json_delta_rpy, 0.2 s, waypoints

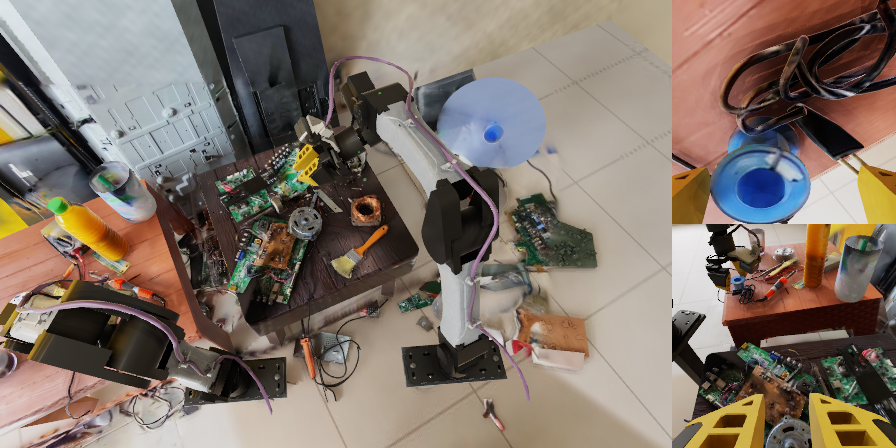R 351 57 239, -23 89 -40, 97 24 -2, 20. L 92 457 38, 9 -8 -99, -18 -98 6, 77. Camera -97 14 843, 47 -2 -88, -8 -100 -2

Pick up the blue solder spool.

{"right": {"position": {"x": 0.0, "y": 0.0, "z": -0.1}, "rotation": {"roll": 0.0, "pitch": 0.1, "yaw": 0.0}, "grip": 0.21}, "left": {"position": {"x": 0.0, "y": 11.2, "z": -7.7}, "rotation": {"roll": 3.1, "pitch": 0.3, "yaw": 0.0}}}
